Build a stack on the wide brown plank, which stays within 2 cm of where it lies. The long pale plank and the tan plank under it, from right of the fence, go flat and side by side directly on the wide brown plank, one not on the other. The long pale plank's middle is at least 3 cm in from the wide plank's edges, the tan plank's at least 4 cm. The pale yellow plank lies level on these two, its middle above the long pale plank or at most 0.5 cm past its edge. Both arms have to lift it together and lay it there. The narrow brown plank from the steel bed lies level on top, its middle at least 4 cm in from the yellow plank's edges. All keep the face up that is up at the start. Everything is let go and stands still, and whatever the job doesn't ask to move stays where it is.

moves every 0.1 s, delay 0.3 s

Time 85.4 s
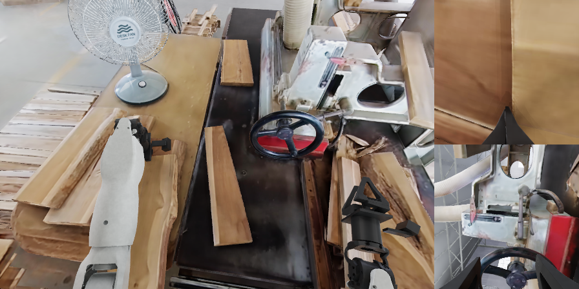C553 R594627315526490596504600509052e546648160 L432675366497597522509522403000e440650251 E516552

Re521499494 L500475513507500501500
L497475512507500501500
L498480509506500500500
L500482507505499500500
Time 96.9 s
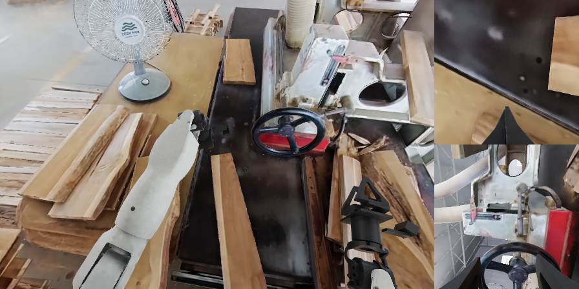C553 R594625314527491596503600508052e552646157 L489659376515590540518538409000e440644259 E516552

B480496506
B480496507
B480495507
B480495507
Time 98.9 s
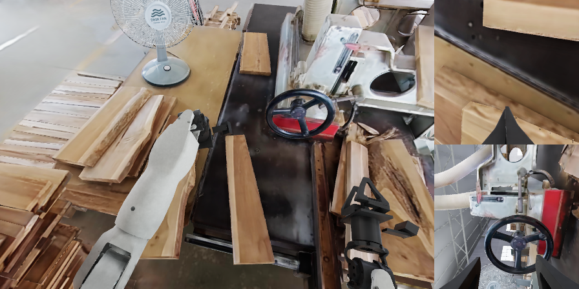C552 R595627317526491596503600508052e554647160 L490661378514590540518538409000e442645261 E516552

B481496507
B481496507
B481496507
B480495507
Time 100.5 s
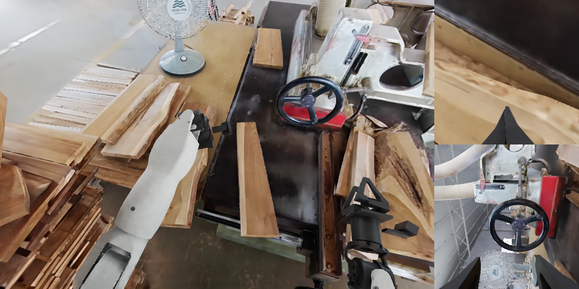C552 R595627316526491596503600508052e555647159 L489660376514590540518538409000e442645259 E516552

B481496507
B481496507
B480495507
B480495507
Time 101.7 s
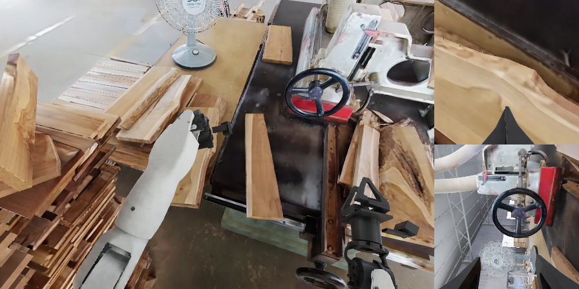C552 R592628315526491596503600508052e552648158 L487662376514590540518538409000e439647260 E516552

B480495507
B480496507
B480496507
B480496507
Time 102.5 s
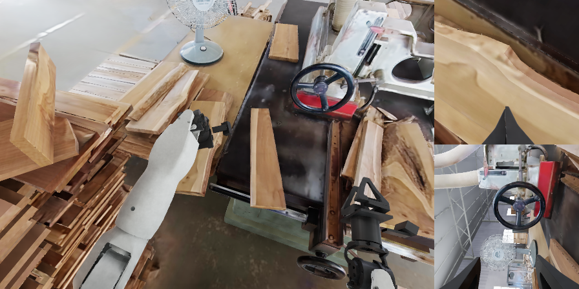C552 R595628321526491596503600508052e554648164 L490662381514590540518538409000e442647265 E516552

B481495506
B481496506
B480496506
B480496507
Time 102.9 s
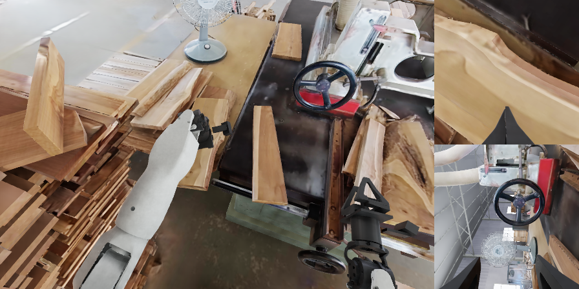C552 R596626315527491596503600508052e554646159 L491659377515590540517538409000e442644261 E516552

B480496507
B480495507
B480495507
B480495507
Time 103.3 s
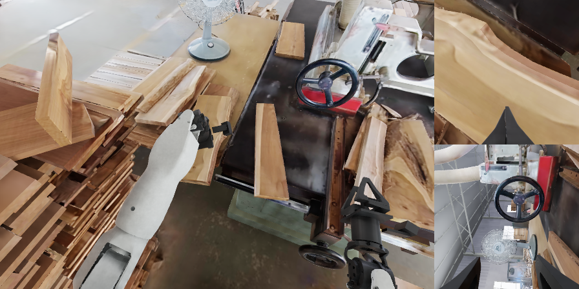C552 R594626318527491596503600508052e552646161 L488660380514590540518538409000e440645263 E516552

B480496507
B480496507
B481496507
B481496506
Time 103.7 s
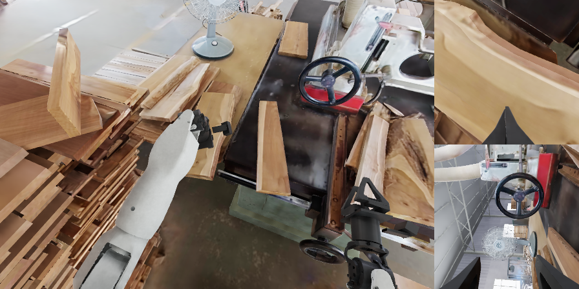C552 R597628315527491596503600508052e555648159 L492661377515590540517538409000e443646261 E516552

B481495506
B480495507
B480495507
B480496507
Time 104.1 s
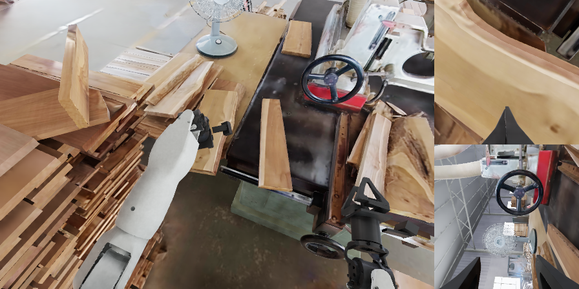C552 R593628314527491596503600508052e550648158 L489662377515590540517538409000e439647260 E516552

B480496507
B480496507
B480496507
B480495507
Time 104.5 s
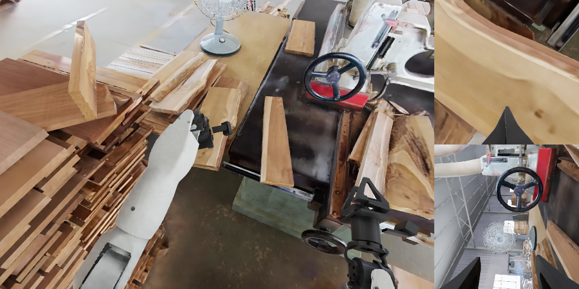C552 R594628315527491596503600508052e552648158 L489661376515590540518538409000e440646259 E516552

B480495507
B480495506
B480496506
B480496507
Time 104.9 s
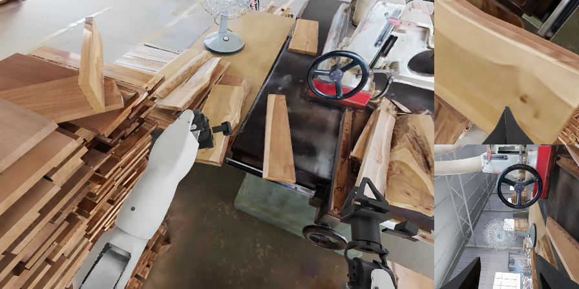C552 R596625318526491596503600508052e555645161 L491659379514590540518538409000e443644262 E516552

B481496507
B481496507
B481496507
B480496507
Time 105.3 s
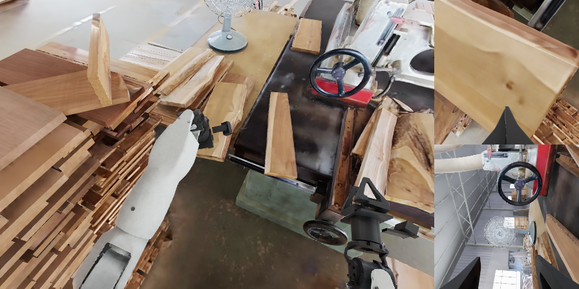C552 R594631316526491596503600508052e553651159 L488665376514590540518538409000e441650260 E516552

B480495507
B480495507
B480495507
B480496507
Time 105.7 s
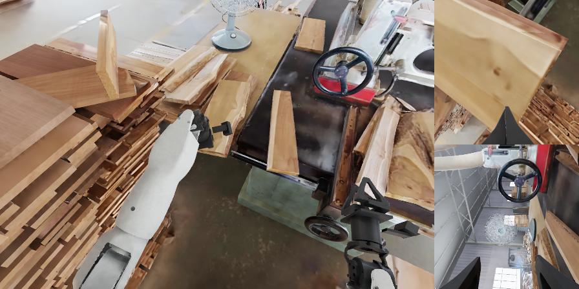C552 R593626317528491596503600508052e550646160 L489660379515590540517538409000e439645263 E516552

B480496507
B480496506
B485497504
B490497503
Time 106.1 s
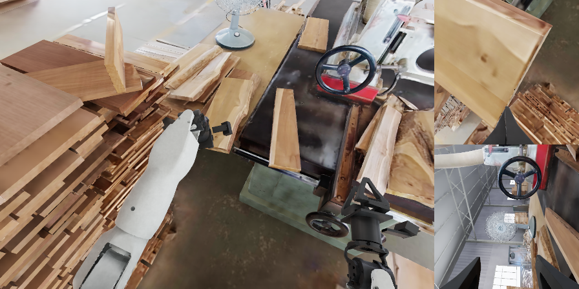C552 R595626320526491596503600508052e554646163 L490660381514590540518538409000e442645265 E516552

B495498501
hold
hold
hold
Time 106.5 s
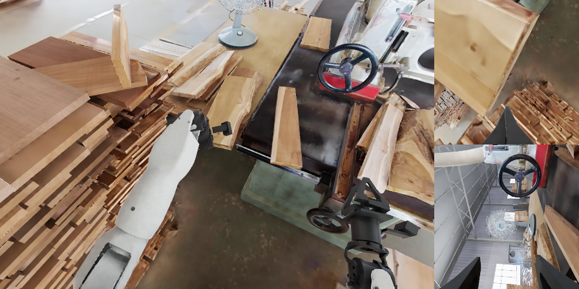C552 R594628319527491596503600508052e551649162 L489662381515590540517538409000e440647265 E514551

E420460
E420460
E452482
hold
hold
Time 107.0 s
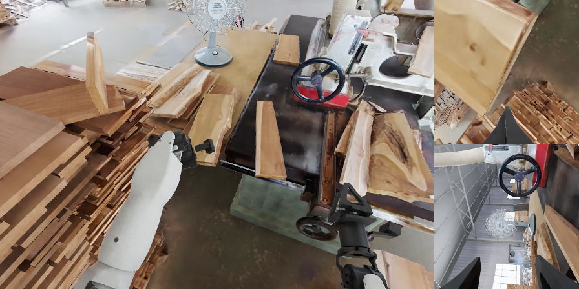C548 R595628324515491598502600509052e572648164 L484661373510590542528538412000e449646252 E506546

hold
L501499500e500499499
L504500499501501498500e500500498
L509500498501502496500e501500496
L514502496501503495500e501501494
L518502496502504494500e502502492
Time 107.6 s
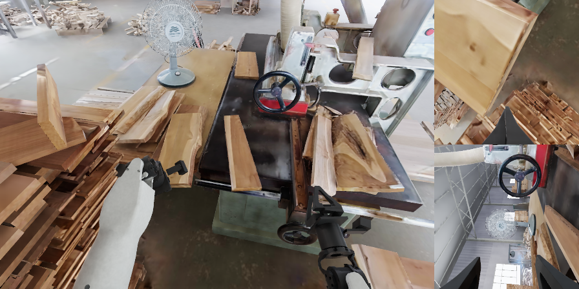C544 R568631336498491600500600509052e573651174 L451665365504590543543537418000e437650239 E500544

L522501495503505492500e502502490
L527503493503506490500e502503488
L531502491503506488500e502503486
L534501490504506487500e503503485
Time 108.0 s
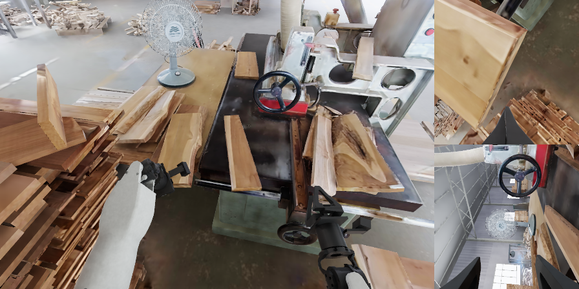C544 R568631336498491600500600509052e573651174 L458666364515588545542536417000e437651236 E500544

L537498489505506486500e504504483
L539496486505506484500e504504482
L541493485504505482500e504504481
L541490484504504480500e504504480
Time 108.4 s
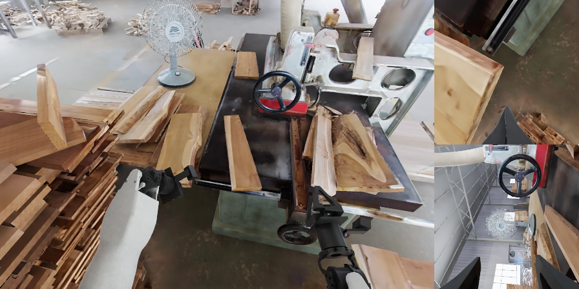C544 R568631336498491600500600509052e573651174 L471666360535580549542533415000e438652230 E500544

L540487483505504479500e505503478
L539483482505503478500e505503477
L537481481504501477500e505503476
L535476481504499475500e505502475
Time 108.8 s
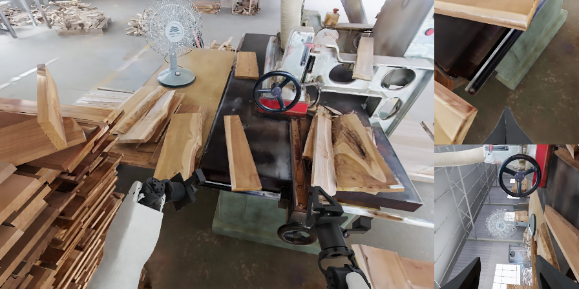C544 R568631336498491600500600509052e573651174 L485662356556565551545528415000e439654224 E500544

L531473481503498474500e505502475
L526472481501497474500e505501475
L520471482500496473500e505501475
L515469483499495472500e505500474
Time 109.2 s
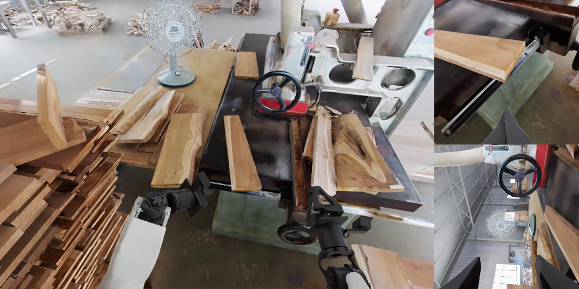C544 R568631336498491600500600509052e573651174 L500651349575536555555513417000e440655214 E500544

L510470485498493472500e505500473
L505472486496492473500e505499473
L500473487494491473500e505498473
L494477489493491473500e505498473
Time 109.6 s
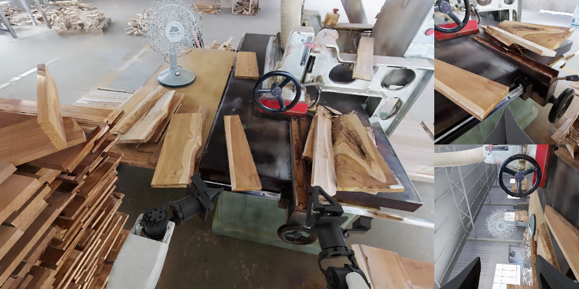C544 R568631336498491600500600509052e573651174 L505640344579509561561493421000e441656206 E500544

L490481490491490473500e505497474
L487486491489490474500e505496474
L486490491488491475500e505496475
L485495492488491476500e505496476
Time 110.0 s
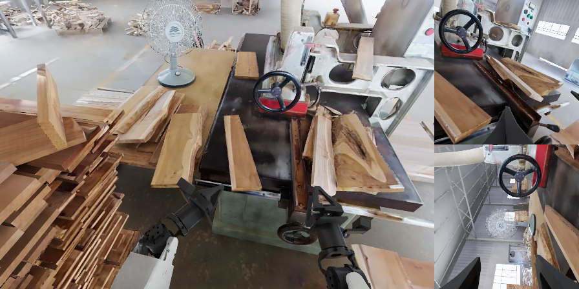C544 R568631336498491600500600509052e573651174 L502630340567484573562457434000e443655195 E500544

L484500493487491476500e504495477
L485504492485491477500e504495477
L485507492485492479500e504494478
L487509491485493480500e505494479
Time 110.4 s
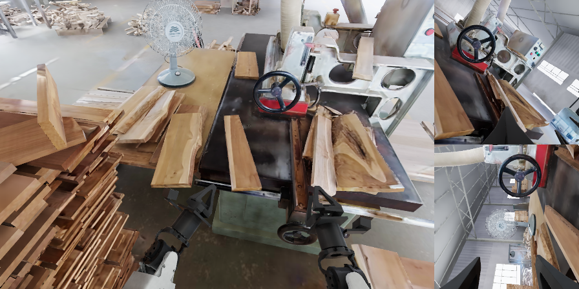C544 R568631336498491600500600509052e573651174 L495629337549478584549427452000e444654186 E500544

L488512491485494482500e504494481
L491514491486495483500e504494482
L493514491486496484500e504495484
L495514491487496486500e504495486
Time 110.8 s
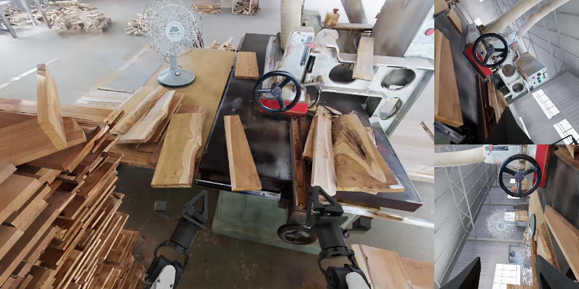C544 R568631336498491600500600509052e573651174 L490633335537483591531410471000e445652179 E500544

L496511491489497487500e503495487
L498511491490498489500e503495489
L498510493491498491500e503496490
L499507494493498493500e503496492
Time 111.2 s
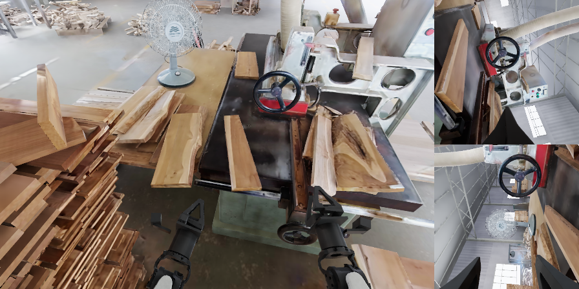C544 R568631336498491600500600509052e573651174 L488639331530493595513401489000e446651174 E500544

L500504495495499495500e502497494
L500502497497499497500e502498496
Le502498498
hold
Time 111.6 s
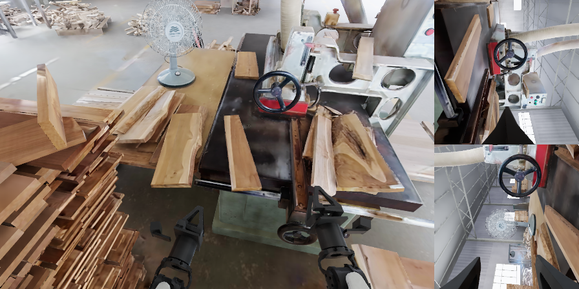C544 R568631336498491600500600509052e573651174 L487643329528500596502400499000e447650171 E500544

L501498500
L501498500
L500498500
hold
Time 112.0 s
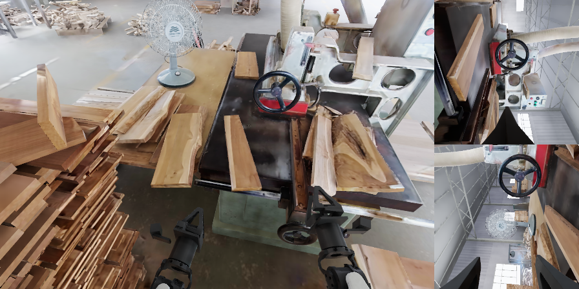C544 R568631336498491600500600509052e573651174 L487643329527500596502400500000e447650171 E500544

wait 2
R486504504500498500500 L493503504500499500540
R473510507499497500500 L486507509500498500540
R465513510499497501500 L482509512500497500540
R480507507 L488506509500498500524
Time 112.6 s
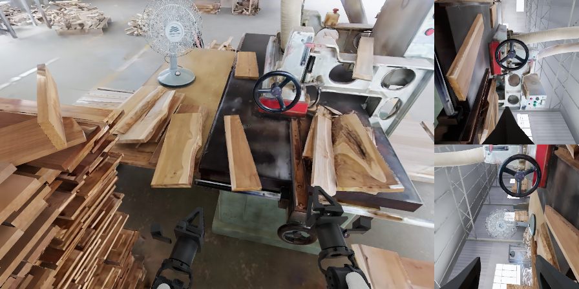C544 R567631336498491600500600509052e572651174 L487643329527500596501400500008e447650171 E500544

R480506507500499500500 L489503509501498500511
R474509508499498499500 L485505511
R466512510499497500500 L482508513500497500500
R479507507e501502509 L487504510
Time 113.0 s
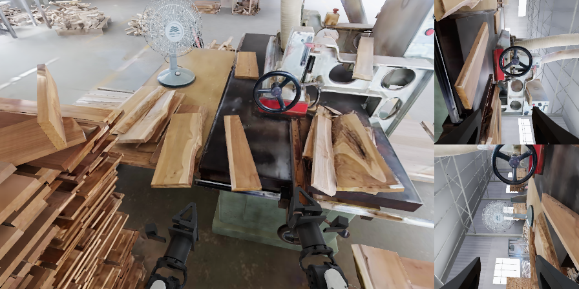C544 R556636338494493600499600507052e569652177 L482647332524501597501400501051e447650172 E500544

R481507507500499500500e502502509 L490503509501498500500
R474510508500498499500 L486506511
R468512510499497500500 L482509513500497500500
R478508507 L487504510
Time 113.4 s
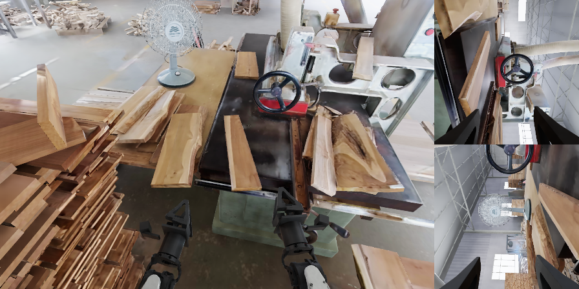C544 R545640341491494599498600506052e567653180 L476649335521501598501400501051e446651175 E500544

R480506507500499500500 L489503509
R475509508499499499500e500502513 L485505511501498500500
R465512510499497500500e499503517 L482509513501497500500
R477506507 L488504510
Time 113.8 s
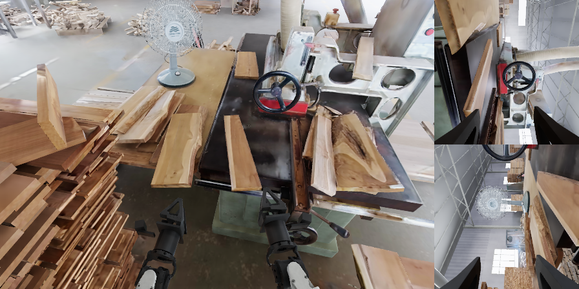C544 R534644344488495599499600505052e565654184 L470653339517502598501400502051e446652178 E500544

R483507508500499499500 L489503510501498500500
R490505506e509501511 L492501507e499500506
R479507507499498500500e507502515 L489504509
R485503505e513502514 L491502506e499500505
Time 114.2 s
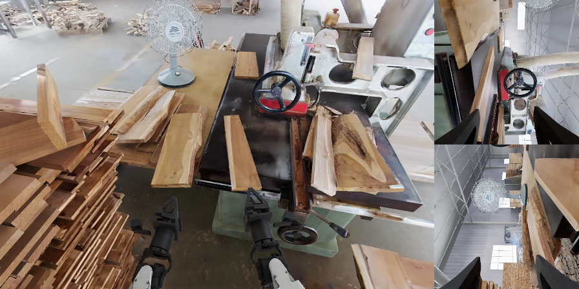C544 R525649346485496599499600504052e565655188 L465656342515501599501400501051e446653180 E500544

R484505508500499499500 L487504509500498501500
R489505505 L493502506
R479509506499498500500 L489504509501498500500
R485504504e506501512 L492501507e499500506
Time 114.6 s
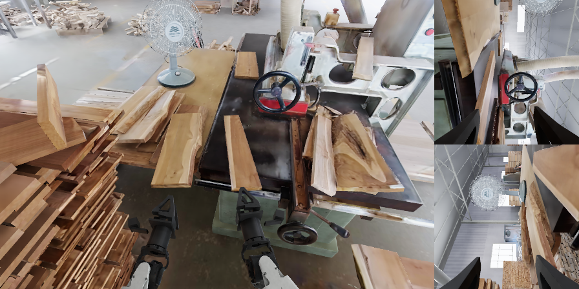C544 R518651348483497598499600503052e566656192 L461658345513501599501400501051e446653182 E500544

R477505507500498500500e503501517 L488504510500498500500
R487504506e510501516 L492501507e498500506
R485507509500499499500 L488503509500498500500
R489505505 L491502507
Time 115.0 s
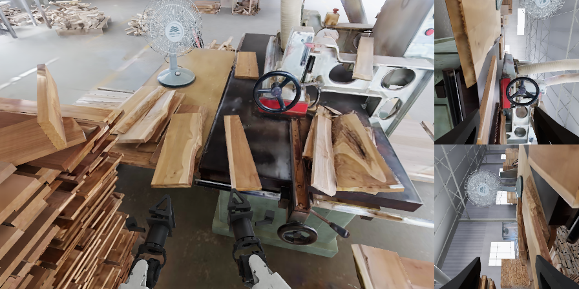C544 R509653349480498598498600502052e566657197 L458660347511501599500400501051e446654184 E500544

R480508507499498499500 L487505509501498501500
R484504505e501500513 L491501507e498500506
R476505507500498500500 L487504509500498500500
R473508509500498500500 L484505511500498500500
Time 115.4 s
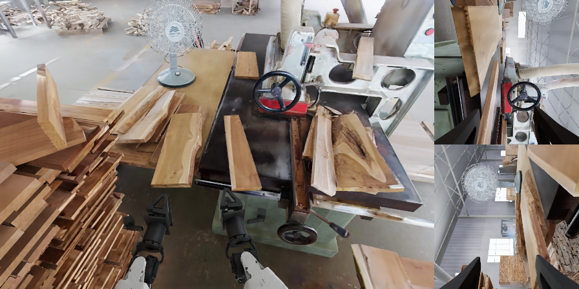C544 R504657351479499598500600501052e567657202 L455662349509501600500400501051e445654186 E500544

R483507508 L487503509
R479507508499499500500 L488503510501498501500
R471508509500498500500e490498519 L486506512
R468511511500497500500e490498523 L485508513501498500500
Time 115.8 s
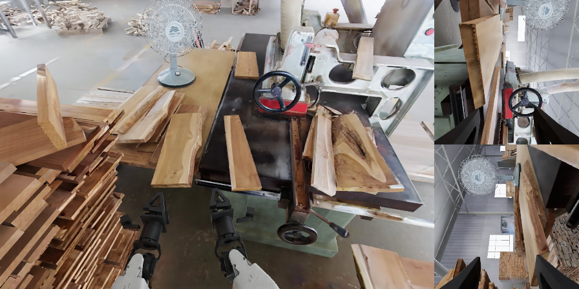C544 R497661353477500597500600500052e564657206 L450665352506502600500400502051e445655189 E500544

R470511514 L486509514
R473513516500499500500 L488510515501498500500
R477512513 L491508513
R478510512e493496523 L494508512
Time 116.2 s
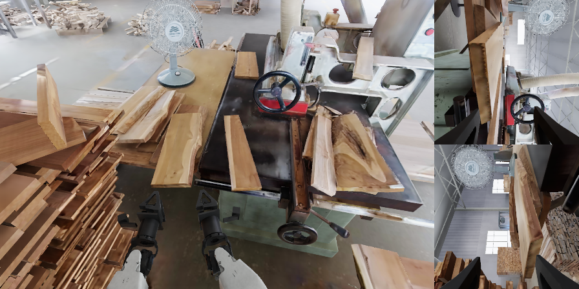C544 R484666356473500596500600500052e559657213 L445669356503501600500400501051e445655193 E500544

R481512512e497496525 L496508511
R484511515 L498509511
R497506512 L499504508
R496505508 L499502507
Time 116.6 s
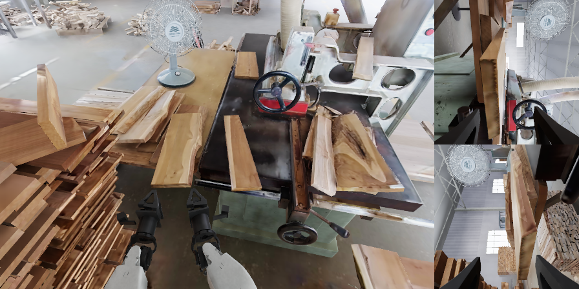C544 R474671359472500596499600500052e554656219 L442673360502501600500400501051e445656197 E500544

R493506506e501497514 L500502506
R491506507e502497516 L500504506
R493502508 L501503506
R499501509 L502502505
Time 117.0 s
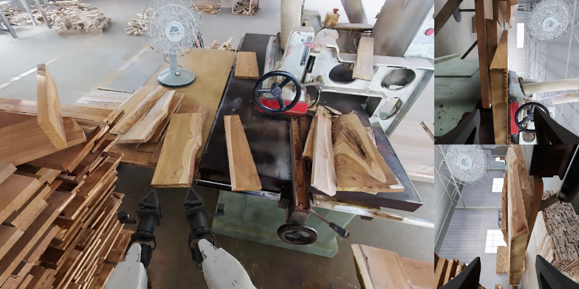C544 R473675363473501596499600499052e553655225 L441676362501501600501400501051e445656200 E500544

R498504506 L502501505
R497504505e503497511 L502501505
R494503505e504497513 L501501505
R497498505 L501499504
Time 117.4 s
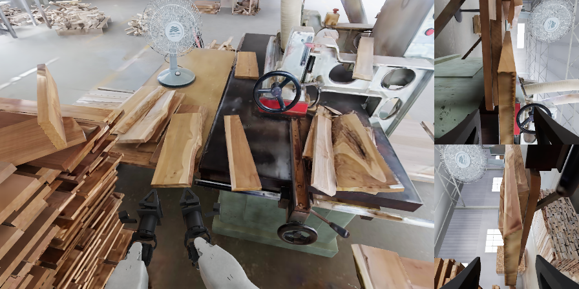C544 R471677365473500596500600499052e553654230 L441678363501501600500400501051e445656202 E500544

R502498505 L501498502
R504500502 L501498501
R503501501 L501498501
R502501500 L501498501
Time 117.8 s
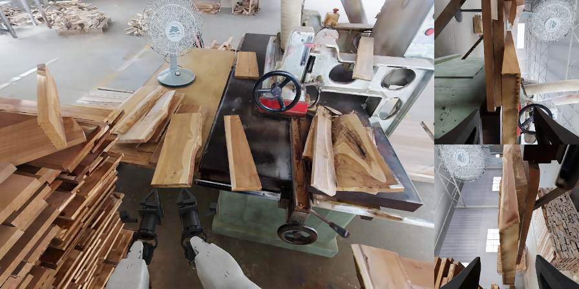C544 R468677366472500596499600500052e552654232 L441678364501501600500400501051e445656203 E500544

R502500501 L501498501
R502500501 L501498501
L501498501
L501498501
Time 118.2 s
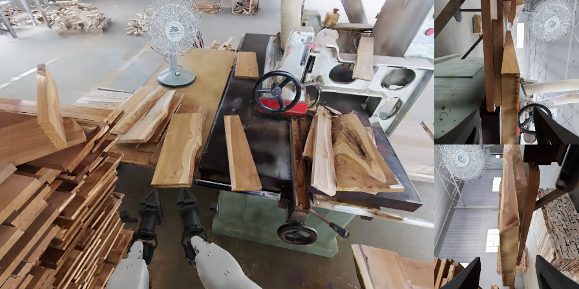C544 R469677366472500596499600500052e553654232 L441678364501501600500400501051e445656203 E500544

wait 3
R499498508 L501498510
R497498516 L501497521
R494497524 L502495528
R490492526 L501493530
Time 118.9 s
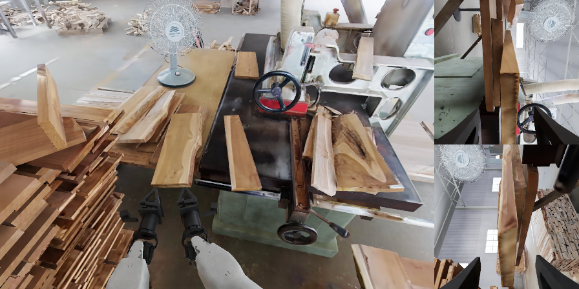C544 R470679367473500596500600500052e552653234 L441679366502501600500400501051e446656206 E500544

R486490524e491489528 L501495527
R488492521e494489526 L501498523
R491493518 L501498518
R497495512 L500498510
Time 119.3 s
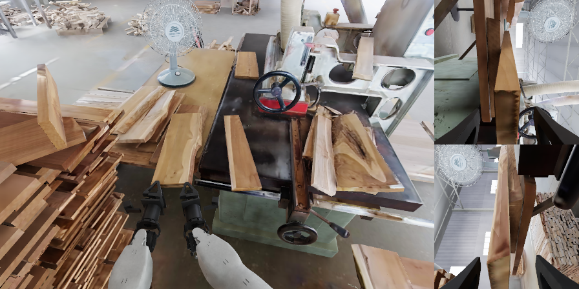C544 R468679375474501597499600499052e549651240 L442677376502500600500400500051e446656213 E500544

R496497508 L500499508
R493498506 L500500508
R492498507e500494513 L500501508
R492494508e502493516 L501497509
